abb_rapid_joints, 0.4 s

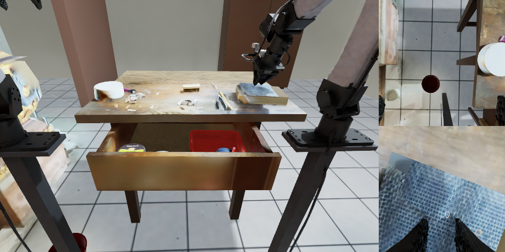R joints 14 85 47 -26 0 2, 322 -318 59, 42 10 -90, 20 -98 -1, 26. L joints 12 77 98 -85 6 11, 270 442 299, 44 -1 -90, -1 -100 1, 94. Camera -411 -3 286, 86 -6 -50, -5 -100 2
T_ROB_R: MoveAbsJ [14.3,85.0,47.3,-26.4,-0.2,2.5], vmax, fine, tool0;
T_ROB_R: g_MoveTo 26.0;
T_ROB_L: MoveAbsJ [12.2,76.7,97.7,-85.1,6.2,10.9], vmax, fine, tool0;
T_ROB_L: g_MoveTo 94.0;

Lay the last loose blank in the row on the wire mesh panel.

T_ROB_R: MoveAbsJ [15.0,81.4,50.0,-31.9,0.0,3.2], vmax, fine, tool0;
T_ROB_R: g_MoveTo 27.6;
